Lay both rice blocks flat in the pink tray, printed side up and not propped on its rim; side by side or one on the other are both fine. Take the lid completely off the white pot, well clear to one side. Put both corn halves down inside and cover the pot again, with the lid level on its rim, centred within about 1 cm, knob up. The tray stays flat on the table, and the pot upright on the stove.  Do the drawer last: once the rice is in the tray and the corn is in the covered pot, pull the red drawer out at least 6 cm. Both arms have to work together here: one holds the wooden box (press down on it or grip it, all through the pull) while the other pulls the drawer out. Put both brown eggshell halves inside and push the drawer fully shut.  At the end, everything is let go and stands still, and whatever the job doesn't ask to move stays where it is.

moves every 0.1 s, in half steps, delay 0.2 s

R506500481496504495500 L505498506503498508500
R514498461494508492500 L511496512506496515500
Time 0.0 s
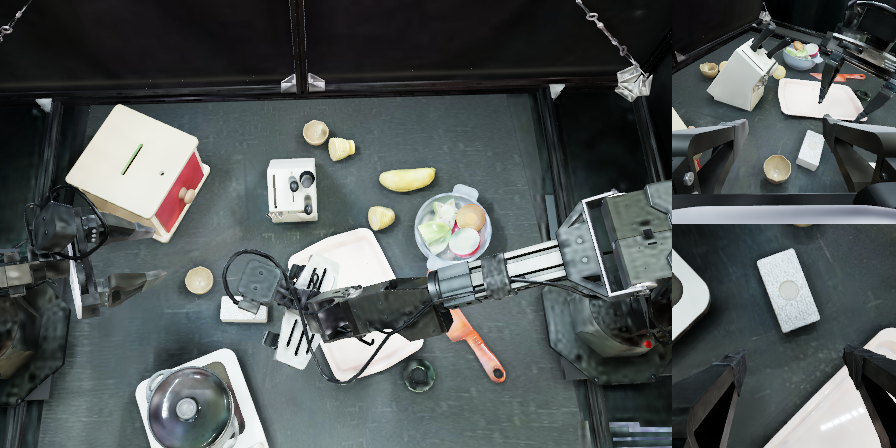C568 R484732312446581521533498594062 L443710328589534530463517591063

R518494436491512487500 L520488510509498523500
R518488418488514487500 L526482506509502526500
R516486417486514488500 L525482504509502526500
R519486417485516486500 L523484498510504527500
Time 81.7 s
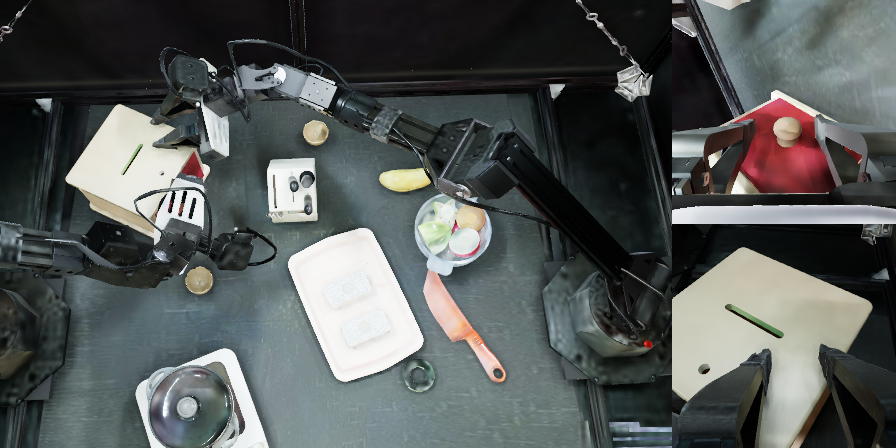C568 R435719379409537483482499598030 L447735361506566574528427563050

R500534497 L493500507
R500532497 L494502505
R502532499 L492502506
R502530496 L493500507
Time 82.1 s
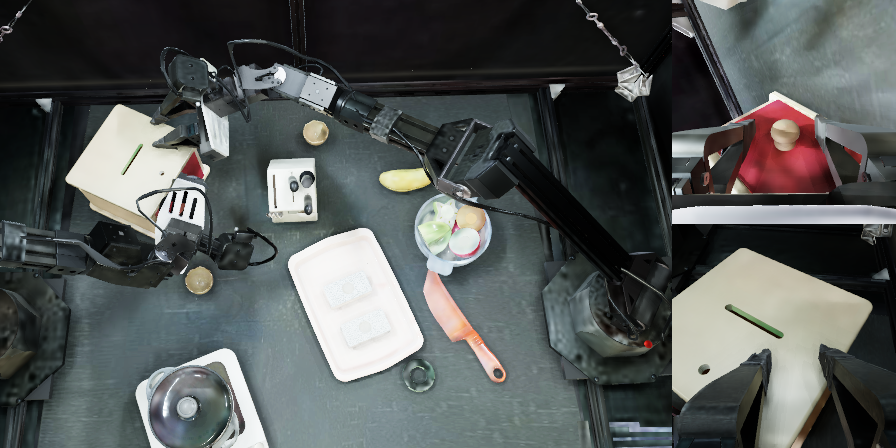C568 R435719379408537483482499598030 L447736361506566574528427563050

R500528497 L493500507
R502528499 L493500507
R502530496 L494500505
R503530498 L494500505
R503530498 L494500505
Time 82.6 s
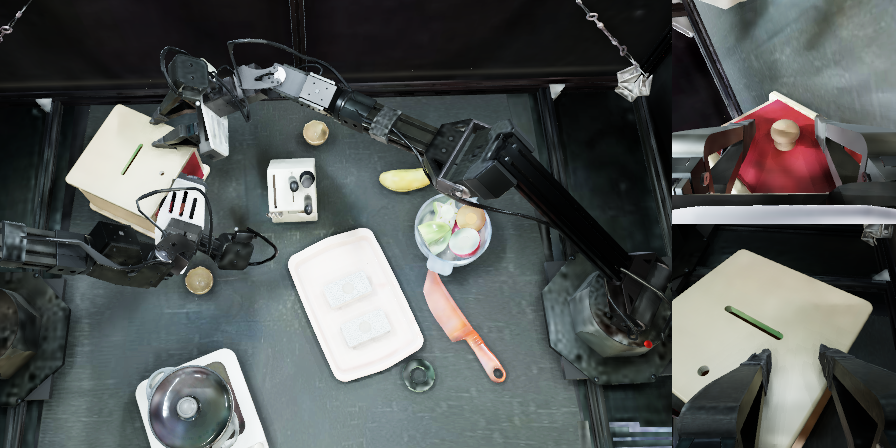C568 R435719379408536483482500598030 L447736361506566574528427563050

R503530498 L494500505
R503530498 L494500505
R503530498 L494500505
R503528498 L494500505
R503528498 L496500505
R503526498
R503528498
R503528498
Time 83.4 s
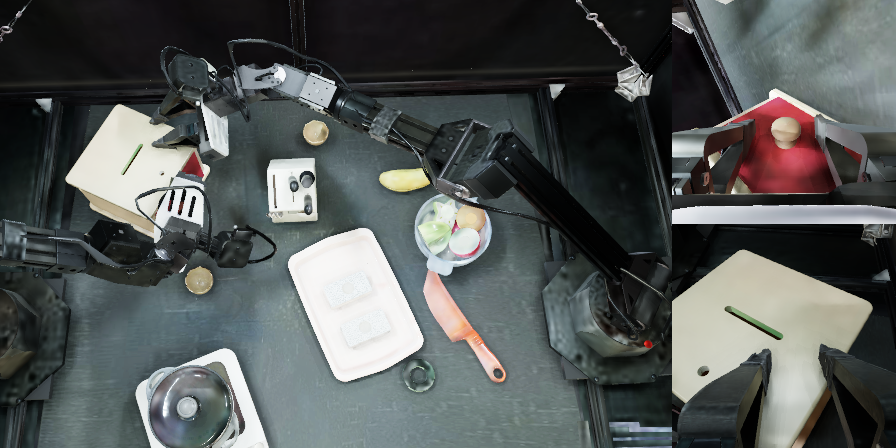C568 R435719379408536483482500598030 L446736362505566575528427563050

R503528498
R503526498 L500500500500500500460
R503526498 L500500500500500500460
R503526498 L500500500500500500464
R503526498 L500496500502500499477
R503526498 L500498500500500500477
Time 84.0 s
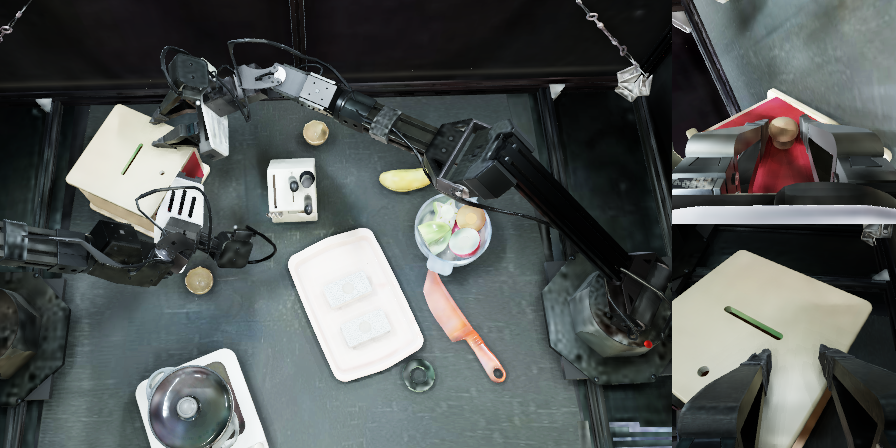C568 R435719379408536483482500598030 L446737362505566575528427563025

R503526498 L501496502502500499477
R503526498 L514496495
R503526498 L525498490
R503526498 L540496484
R503528498 L549496479
R503526498 L552496477
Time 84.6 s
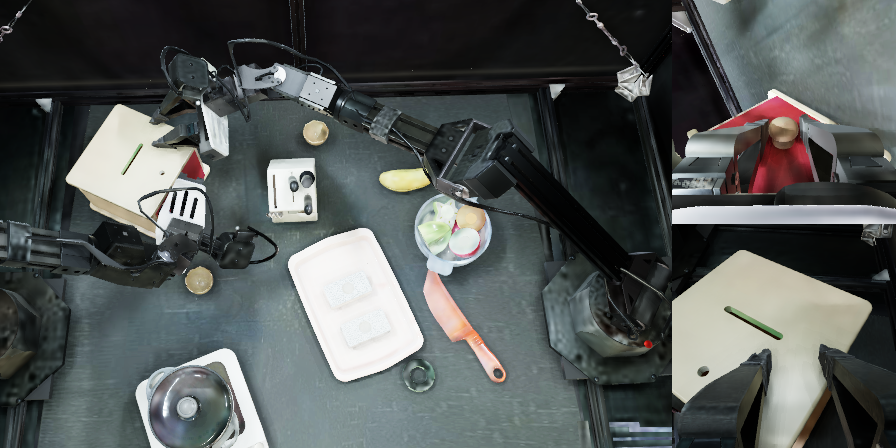C568 R435719379408536483482500598030 L447737361504566575528427563025

R503526498 L552496477
R503526498 L552496477
R503526498 L552498477
R503526498 L540498484
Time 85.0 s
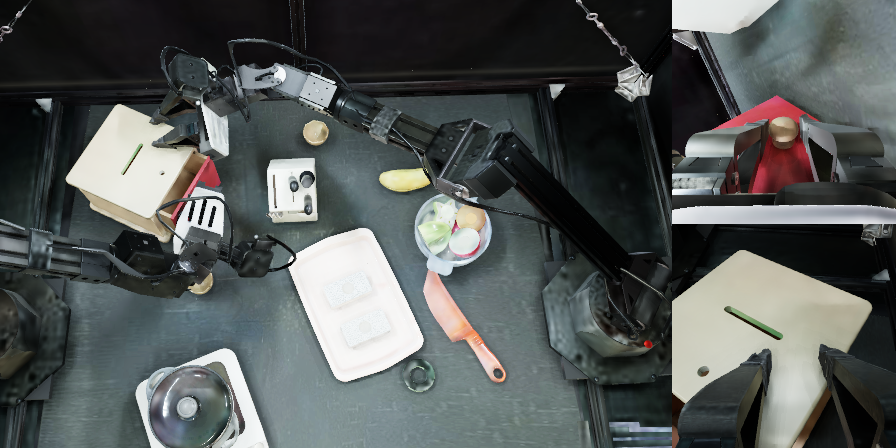C568 R435719379408536483482500598030 L453737358504566575528427562025

R503526498 L536498484
R503526498 L536496484
R503526498 L536496484
R503526498 L528496487
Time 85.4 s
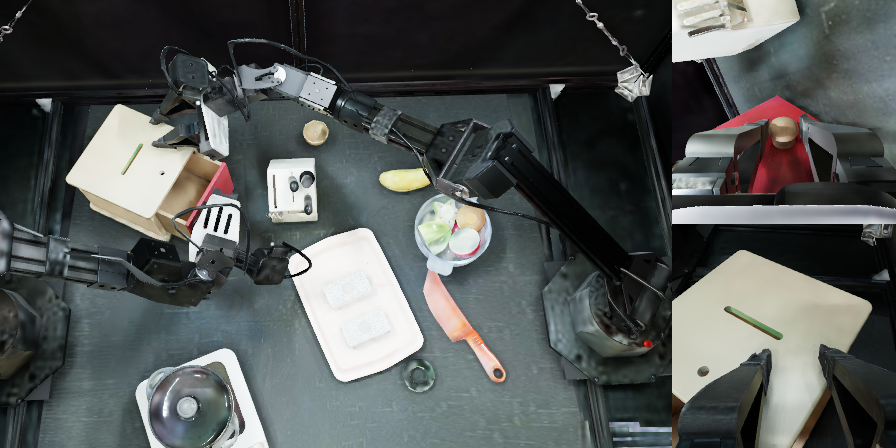C568 R435719379408536483482500598030 L459737355504565575528427562025

R503526498 L525498487
R503526498 L526496489
R503526498 L528496487
R503526498 L526498489
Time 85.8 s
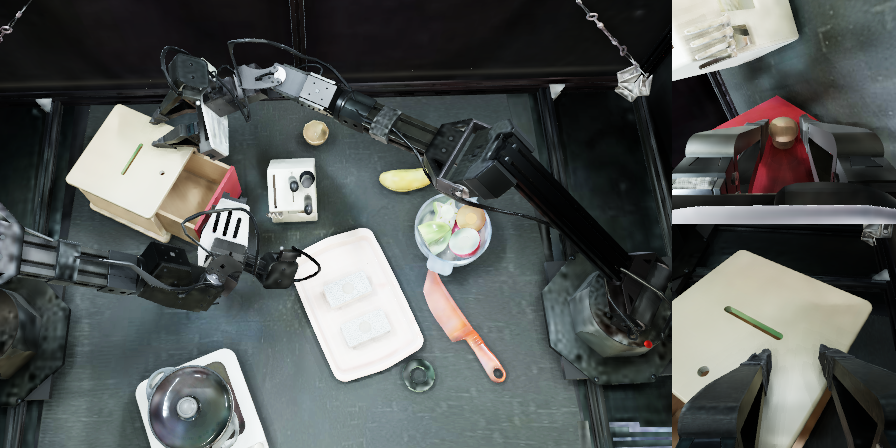C568 R435719379408536483482500598030 L463737354504566575528427562025

R503526498 L525498487
R503526498 L520496490
R503526498 L517496493
R503526498 L514496495
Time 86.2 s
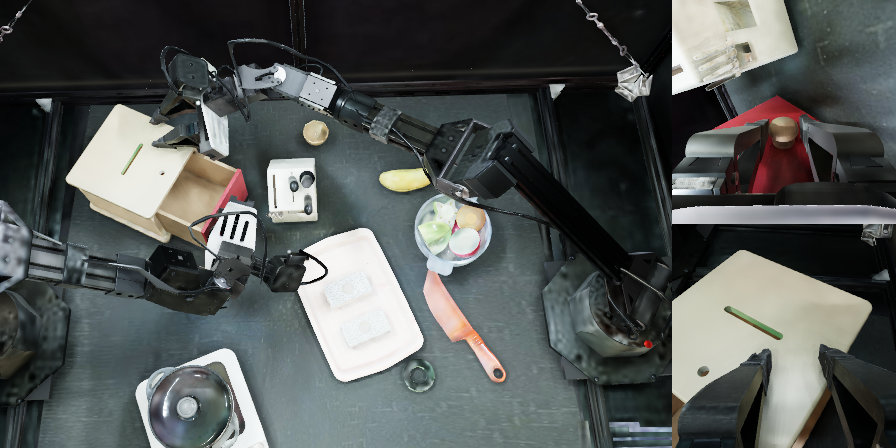C568 R435719379408536483482500598030 L465737353504565576528427562025

R503526498 L511496495
R503526498 L511496495
R503526498 L511496495
R503528498 L512496496
R503526498 L511496495
R503526498 L512496496
R503526498 L511496495
R503526498 L511498495
R503526498 L512496496
R503526498 L511496495
R503526498 L511496495499502498523
R503526498 L512496496498502497523
R503526498 L511496495499502498518
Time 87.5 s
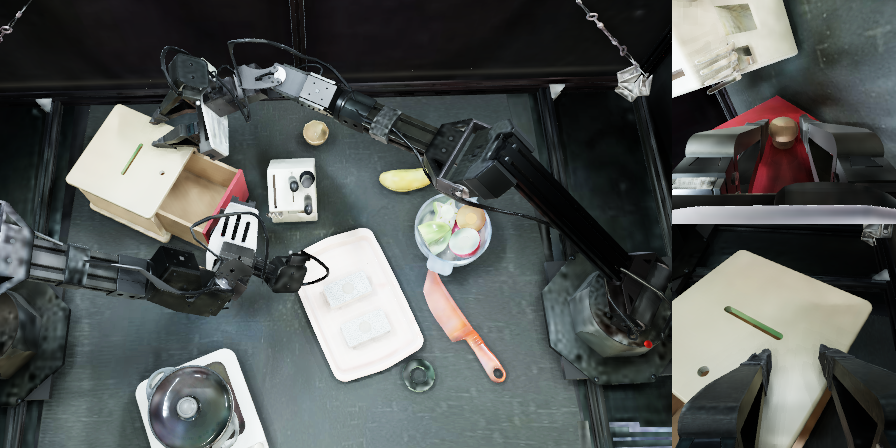C568 R435719379408536483482500598030 L465737353504566575528427562026

R503526498 L512494496
R503526498 L512494496
R503526498 L512492496
R503526498 L512492496
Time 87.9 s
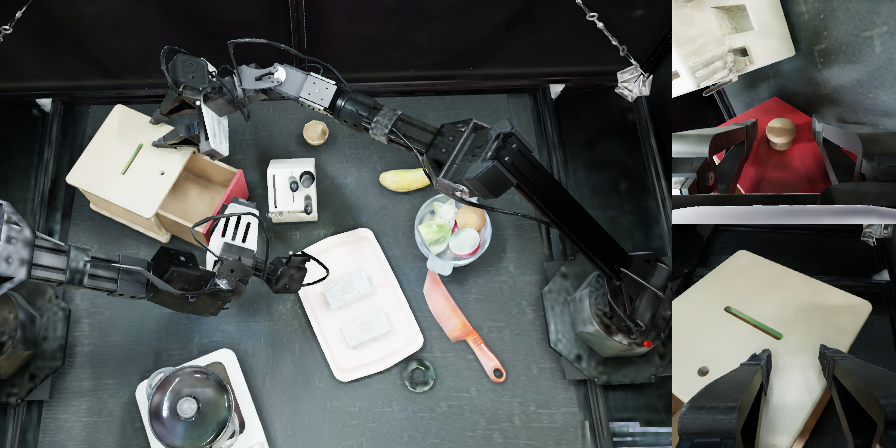C568 R435719379408536483482500598030 L465737353503566575528427563046

R503526498 L512478482
R503526498 L510464466
R503504498 L510438449495504496500
R503482498 L510418436491506494500
R509454499 L510420449483506493495
R512426499 L506432464477508495495
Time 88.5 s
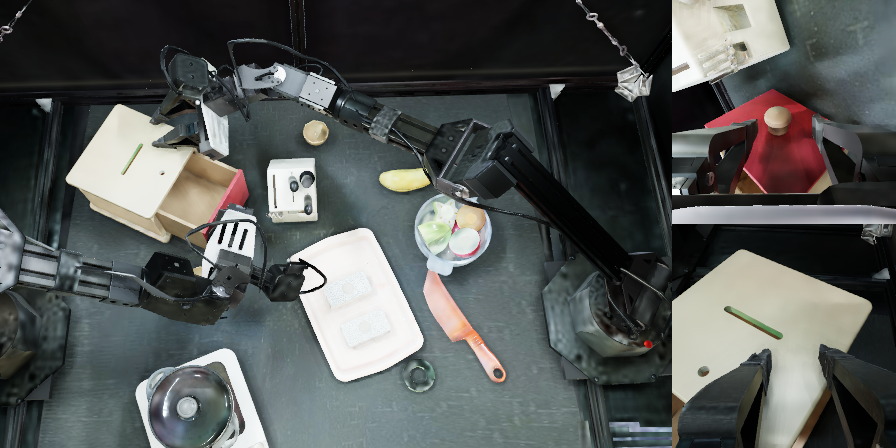C568 R435719379409537483482501598030 L464733348502567574530429564046

R513402501 L505442477474508494500
R529404509498514501500 L495448469467508495495
R545414514493528500500 L487454458462508495495
R559448517488538497495 L480468445458510493492
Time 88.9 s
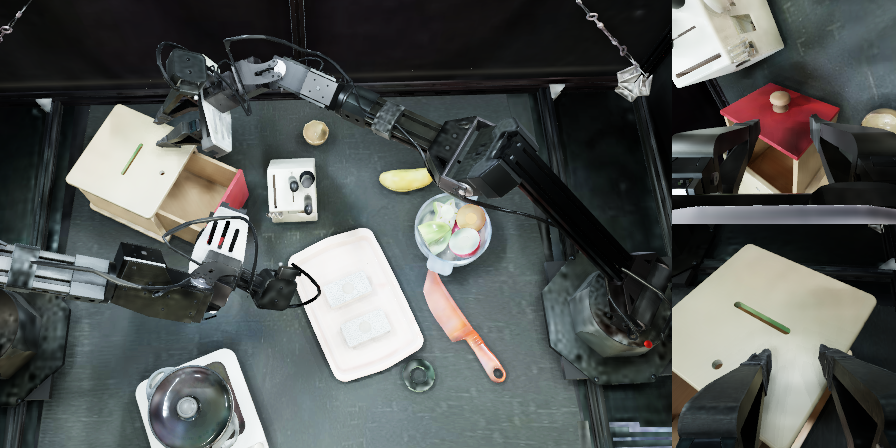C568 R438716378411542482482503598030 L463724341504577564534438571041

R562472514485542493495 L476480443458510493494
R562484514485542493500 L473504445458510496492
R561488513485540493500 L473522448457510499495
R560492508487538492500 L482532461463510500495
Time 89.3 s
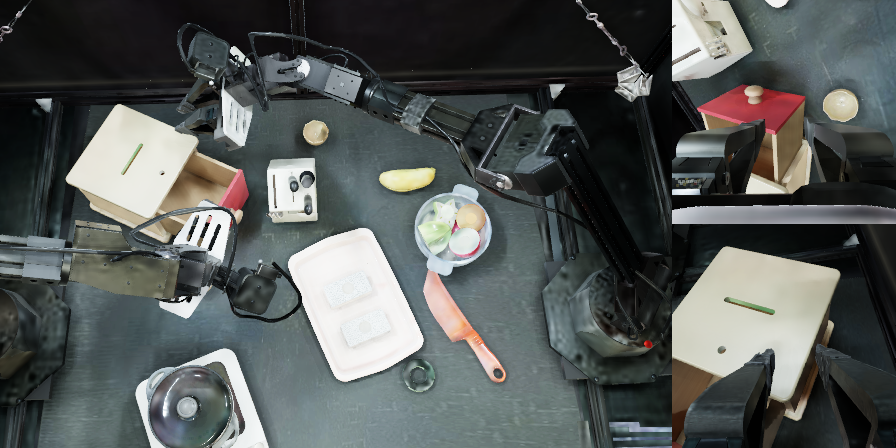C568 R448712381411546498504511599025 L458720333508590544538457582031

R558494505487538492500 L490534473469508498500
R556494502487538492500 L498520484480504497500
R556496502489536491500 L504506492490502497500
R556496502490536490500 L505498494
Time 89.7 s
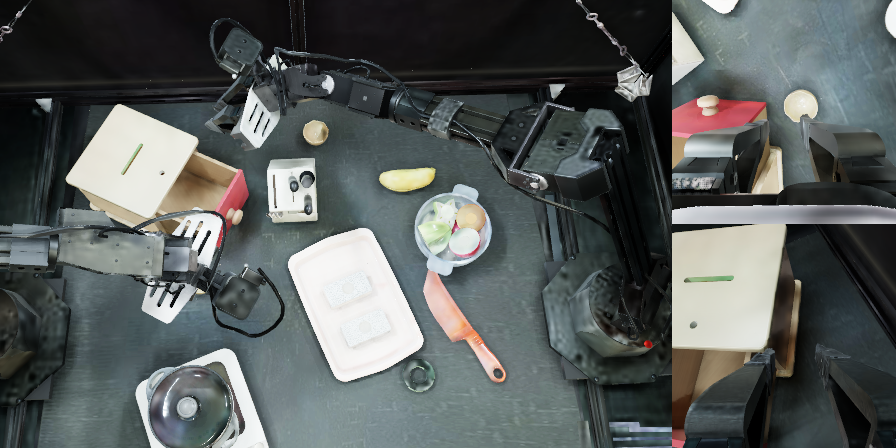C568 R459716384417554515530522593025 L454726327508597524543475587026

R557496504490534490500 L506496495
R557498504491534491500 L506496495
R557498504493534490500 L505498496
R556502502492532489500 L506496495
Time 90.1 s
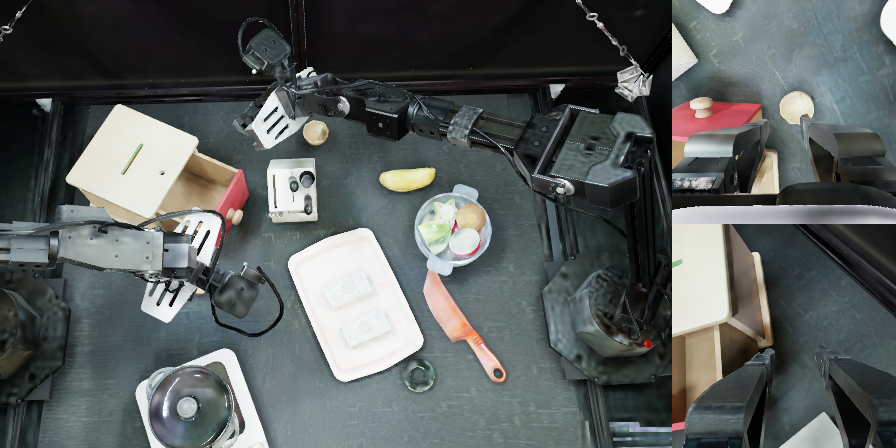C568 R470719385427562528554529579025 L454727327508597522542477588026

R556502502492532489500 L506496495
R557504504491532487500 L506496495
R557504504491532487500 L505496496
R555506505489532488500 L506498498
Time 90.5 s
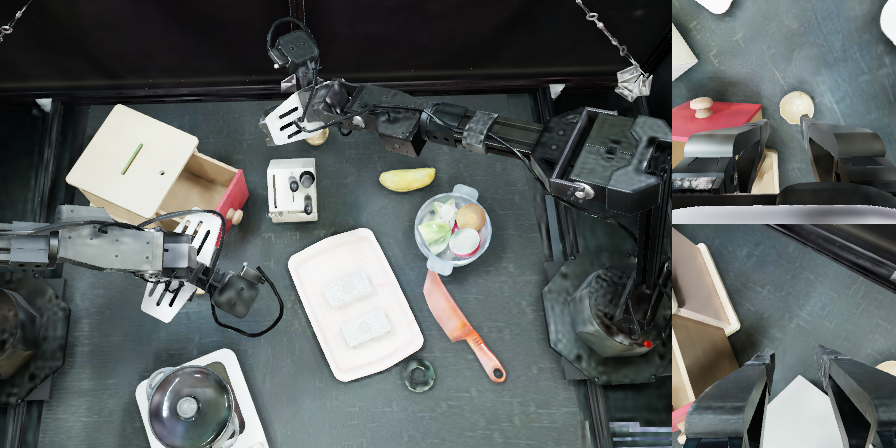C568 R481723386440571537574531560025 L454727327508597522542477588026

R555506505489534488500 L505498496
R556512506487534489500 L505498496
R553512509487534489500 L506496495
R536506509493522493500 L505496496
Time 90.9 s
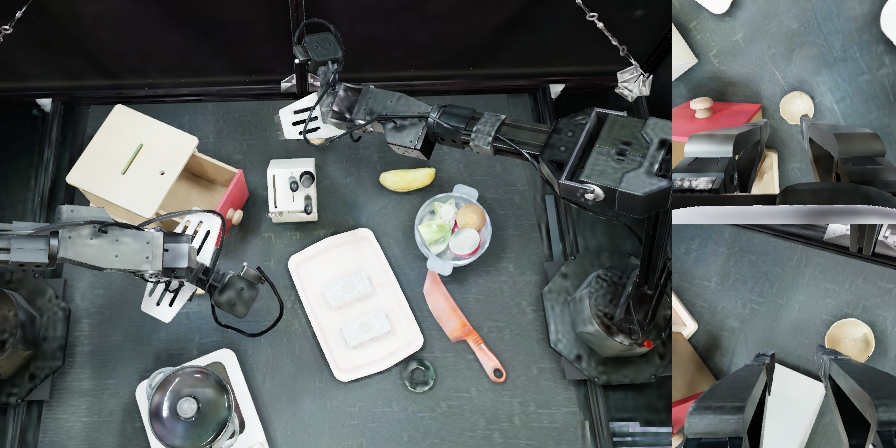C568 R491726386455579542587529539025 L454727327508597522542477588026

R529506509495520494500 L506498495
R527510510494520495500 L505496496
R525512511494518495500 L506496495
R521512512495516494500 L506496495
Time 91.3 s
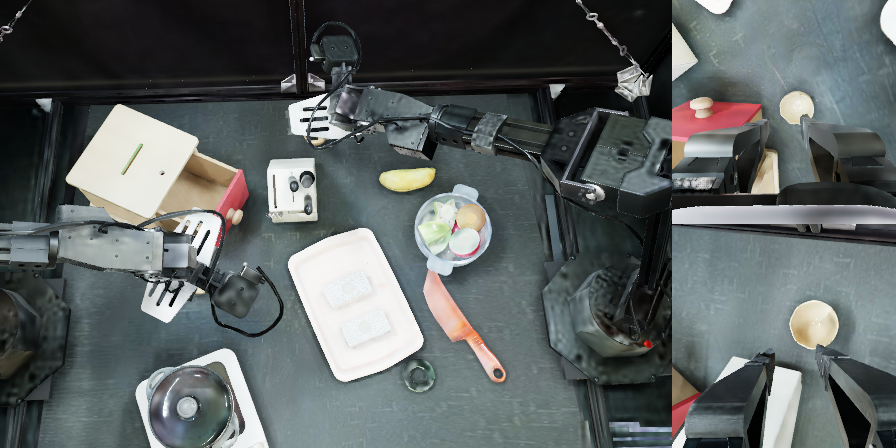C568 R497729387466584542594527522025 L454727327508597522542477588026

R514510509496510495500 L506498495
R506506508499508498500 L506496495
R503504510499508498500 L505496496
R504506512499510498500 L505498496
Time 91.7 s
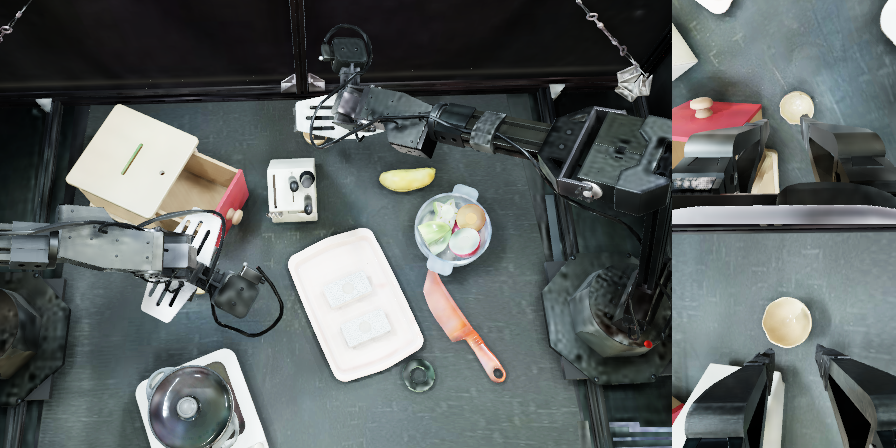C568 R501732387473587541596524514025 L454727327508597522542477588026

R504508512497510500500 L506498495
R503508515499510498500 L506498495
R501502512500508500500 L506496495
R497496510 L505496496
